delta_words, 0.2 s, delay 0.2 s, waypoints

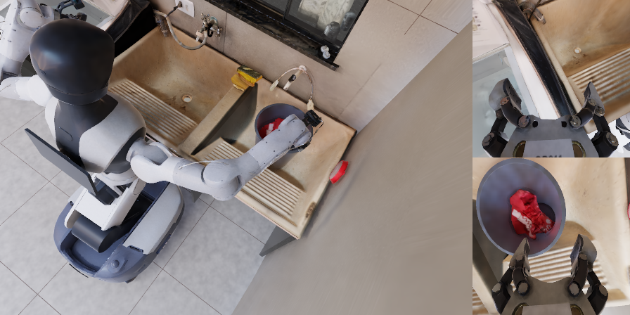R 382 977 587, 37 85 38, 64 6 -77, 84. L -570 911 1081, 68 59 43, 53 1 -85, 126. Camera 1353, 10 89 44, 99 -11 0

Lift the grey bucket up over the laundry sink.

R right 14 down 24 near 2 tipnear 2 cw 7 tipleft 2 close 14
